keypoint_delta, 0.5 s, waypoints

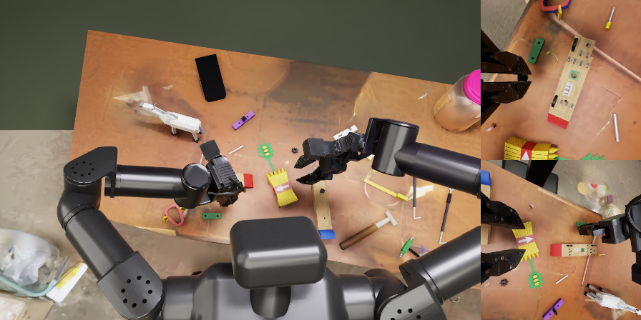R 190 1122 344, -49 87 -4, -9 0 100, 35. L -27 1234 284, 3 100 -7, 91 0 41, 11. Camera 1315, 1 95 32, 100 -1 0

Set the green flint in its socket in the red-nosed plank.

R501500500498499496498499505 L470506541502498493529498491
